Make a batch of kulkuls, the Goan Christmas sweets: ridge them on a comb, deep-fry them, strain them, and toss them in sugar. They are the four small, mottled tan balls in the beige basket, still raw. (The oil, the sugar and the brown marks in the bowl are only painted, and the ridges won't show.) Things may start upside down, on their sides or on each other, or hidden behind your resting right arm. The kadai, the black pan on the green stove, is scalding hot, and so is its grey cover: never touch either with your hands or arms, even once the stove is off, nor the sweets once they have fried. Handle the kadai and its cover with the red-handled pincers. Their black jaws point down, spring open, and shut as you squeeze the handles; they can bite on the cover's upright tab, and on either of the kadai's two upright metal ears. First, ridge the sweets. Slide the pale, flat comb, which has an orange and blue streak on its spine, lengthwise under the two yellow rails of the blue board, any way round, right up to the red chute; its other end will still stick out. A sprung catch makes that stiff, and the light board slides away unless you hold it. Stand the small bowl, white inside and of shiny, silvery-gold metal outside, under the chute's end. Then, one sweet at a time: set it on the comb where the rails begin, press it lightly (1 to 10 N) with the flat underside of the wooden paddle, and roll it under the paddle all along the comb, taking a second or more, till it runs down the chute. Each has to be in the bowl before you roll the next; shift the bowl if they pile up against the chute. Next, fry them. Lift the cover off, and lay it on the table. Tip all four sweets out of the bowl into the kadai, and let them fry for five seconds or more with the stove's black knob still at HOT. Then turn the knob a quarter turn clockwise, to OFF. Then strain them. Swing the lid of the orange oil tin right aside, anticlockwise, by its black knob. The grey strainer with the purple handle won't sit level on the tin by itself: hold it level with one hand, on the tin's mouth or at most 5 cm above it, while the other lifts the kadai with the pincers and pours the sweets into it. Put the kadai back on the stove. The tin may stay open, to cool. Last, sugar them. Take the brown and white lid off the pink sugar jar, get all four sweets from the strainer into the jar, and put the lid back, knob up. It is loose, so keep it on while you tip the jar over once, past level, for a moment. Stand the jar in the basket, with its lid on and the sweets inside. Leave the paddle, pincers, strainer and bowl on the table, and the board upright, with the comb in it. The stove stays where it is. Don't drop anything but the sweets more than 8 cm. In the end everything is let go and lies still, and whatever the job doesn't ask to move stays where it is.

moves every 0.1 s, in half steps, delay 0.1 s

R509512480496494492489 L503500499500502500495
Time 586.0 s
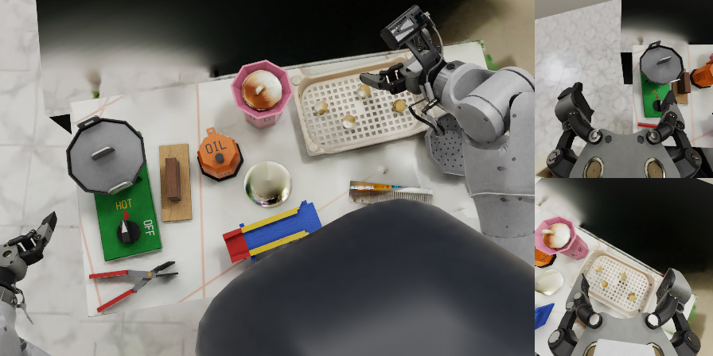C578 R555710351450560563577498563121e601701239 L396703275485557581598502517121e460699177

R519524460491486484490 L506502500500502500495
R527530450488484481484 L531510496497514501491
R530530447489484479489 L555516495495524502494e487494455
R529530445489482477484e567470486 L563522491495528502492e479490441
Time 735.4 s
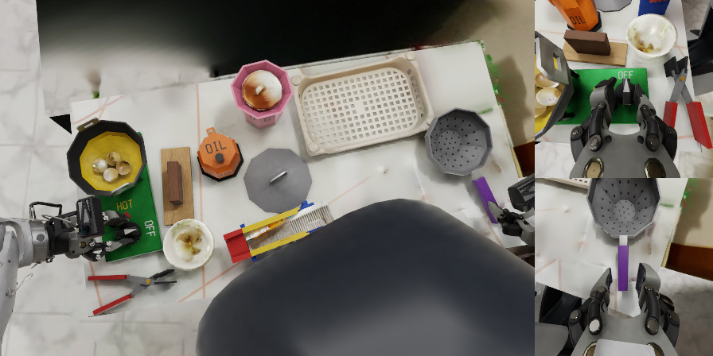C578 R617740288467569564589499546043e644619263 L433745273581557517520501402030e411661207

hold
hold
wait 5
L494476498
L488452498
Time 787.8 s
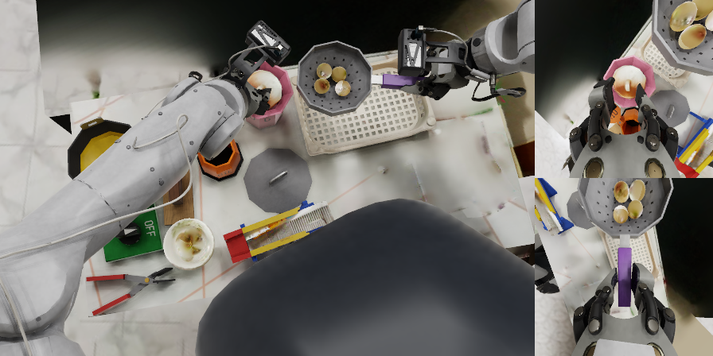C578 R562707335442582505509500600024e642638268 L498716338531578555574517435034e437633246

L507550505
L507550505498498499500
L504530501498498499467
L501512498500500500467
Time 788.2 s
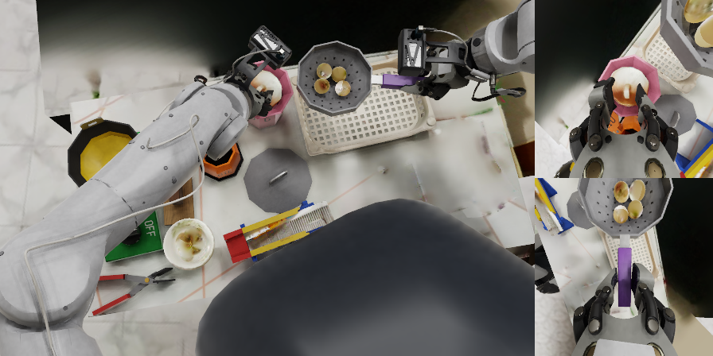C578 R562707335442582505509500600024e642638268 L499724340530578555575516436027e440637247

L500502500500502500481
L499502497500502500489
L498502499500500500489
L498502499500500500489
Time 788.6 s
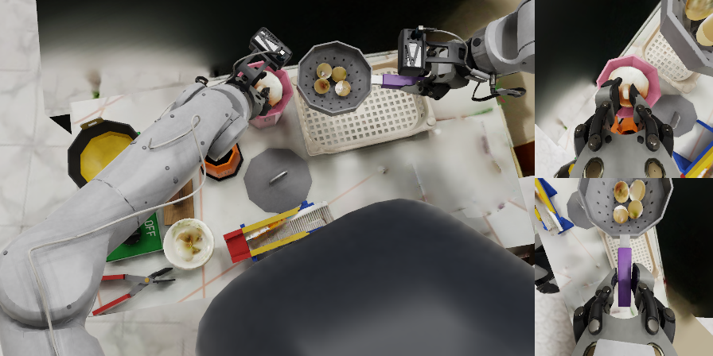C578 R562707335442582505509500600024e642638268 L499724340531578555574516435012e440637247

L496478499
L496452499
L490442488502508501490
L485448471501518503490e454472479
L475470451499526504490e447480470
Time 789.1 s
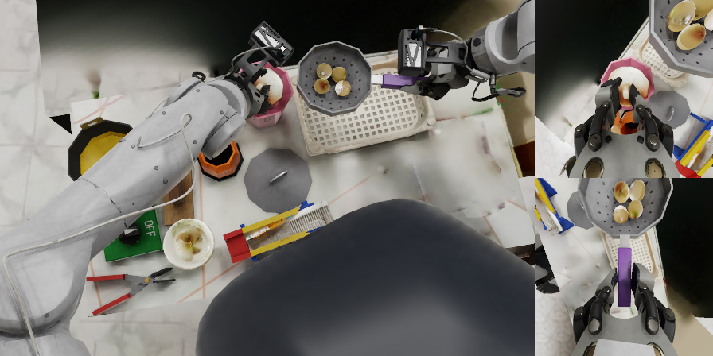C578 R562707335442582505509500600024e642638268 L498716337533578553571516432012e436633245

L476480442499528502490
L471492438499530504490
L471498438499530504490
L479500465499518502490
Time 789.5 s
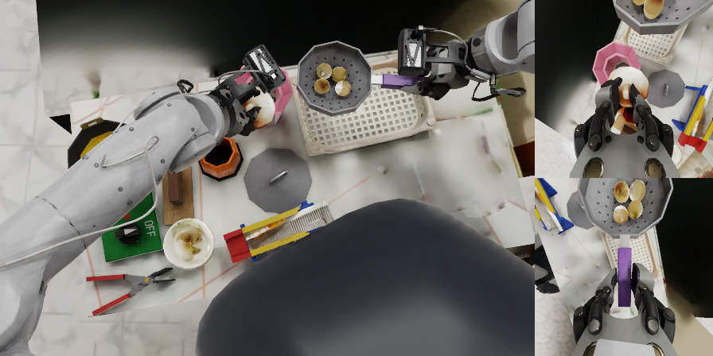C578 R562707335442582505509500600024e642638268 L494713325542580544554517418012e427628240

L481500470499514502490
L483498464499518502490
L479500465499518502490
L487500476499512502490
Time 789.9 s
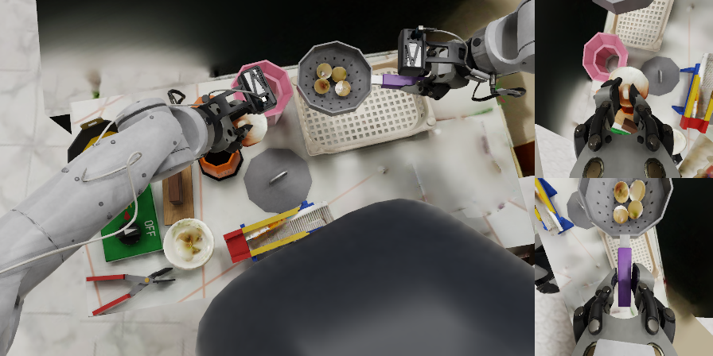C578 R562707335442582505509500600024e642638268 L491713318546581537543517411012e422626236

L490500481499508502490e486504486
L490500479500510500490e486506486
L492500482500508500490
L493500485500506500490
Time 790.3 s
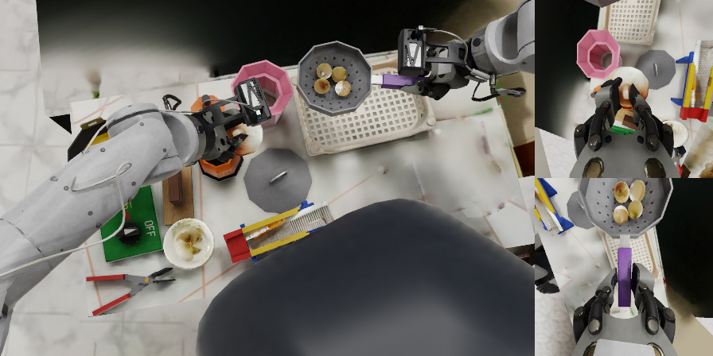C578 R562707335442582505509500600024e642638268 L489713314548581534536517408012e420626234

L493500485500506500490
L490500486499506502490
L492500486499508502490
L493498491
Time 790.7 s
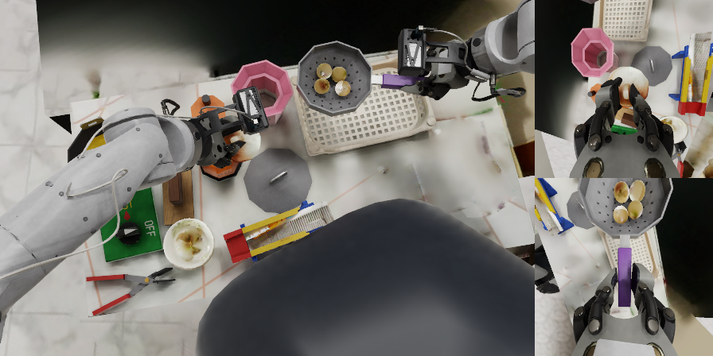C578 R562707335442582505509500600024e642638268 L488713311549581531531517407012e419626232

L493500495
L497500497
hold
hold
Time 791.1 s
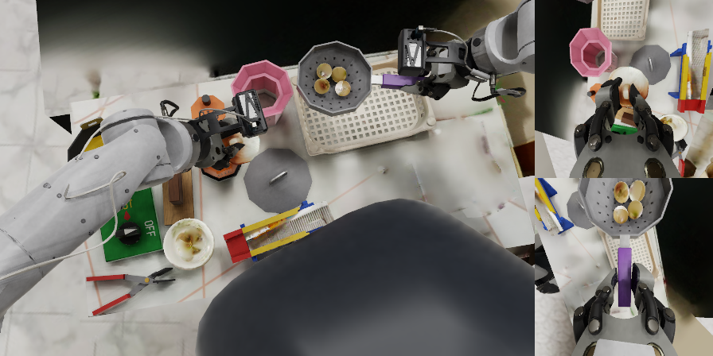C578 R562707335442582505509500600024e642638268 L488713310549582530530517406012e418625232

hold
hold
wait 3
R483494517511490498490
R464488534524480494490
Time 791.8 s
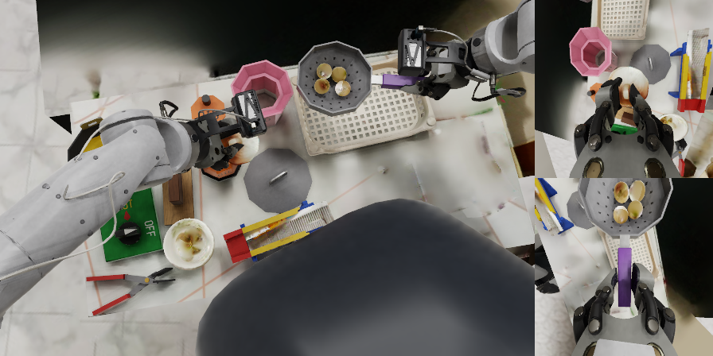C578 R561707336442581506508498600024e642636269 L488713310549582531530517406012e418625232

R461486541528476489490
R460490541526474488490
R457488542526474488490
R456488544528474489490
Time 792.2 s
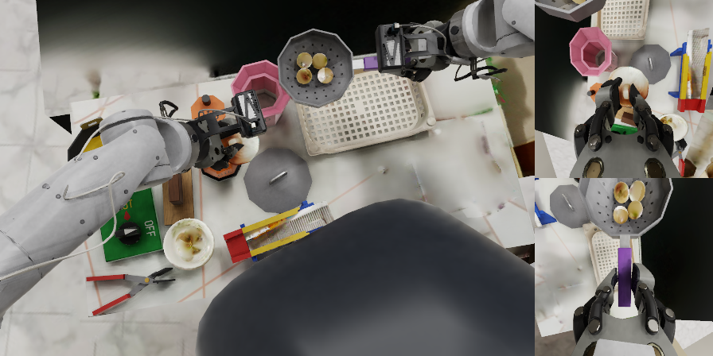C578 R552703344444582512491479597024e634622279 L488713310549582531530517406012e418625232

R454488543529474489490
R454486543529476489490
R453484542527476491490
R451484546527474491490
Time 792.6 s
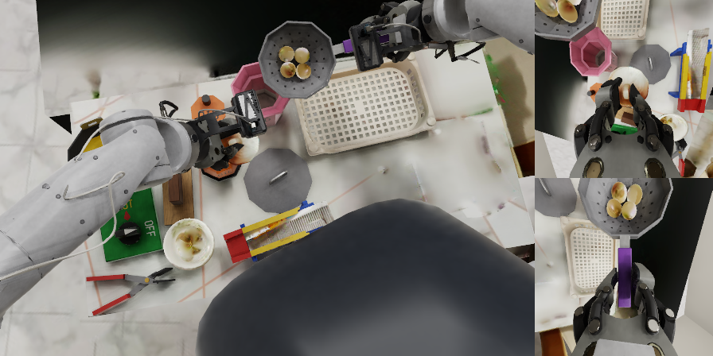C578 R543700353447582520472461588024e625615287 L488713310549582531530517406012e418625232

R451486546529474491490
R451484546529474491490
R452484544529474491490
R451484546529476491490
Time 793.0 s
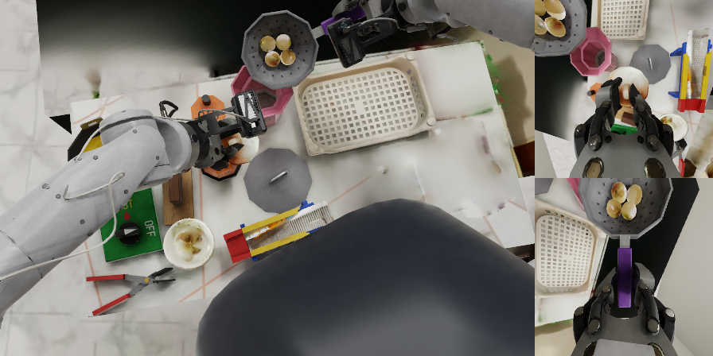C578 R533696362447581526454447571024e615611293 L488713310549582531530517406012e418625232

R452484544528476493490
R450484544528474493490
R453484540531476492490
R455484535531478492490
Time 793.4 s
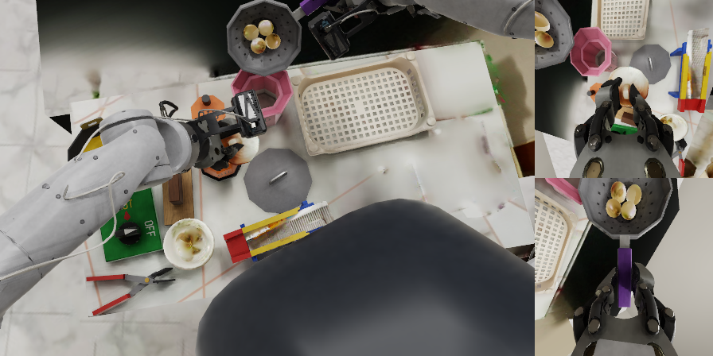C578 R523693371446577533440437549024e607610297 L488713310549582531530517406012e418625232

R473488505533486497490
R488490481538492501490
R502494454535496504490
R508494448534498506490
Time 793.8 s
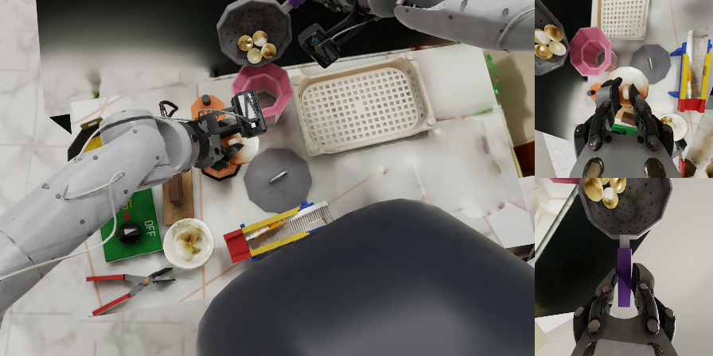C578 R518690371444568548435428526024e607609296 L488713310549582531530517406012e418625232

R509496446533500508490
R510498450531500507490
R508500450530500507490
R509500452530500507490
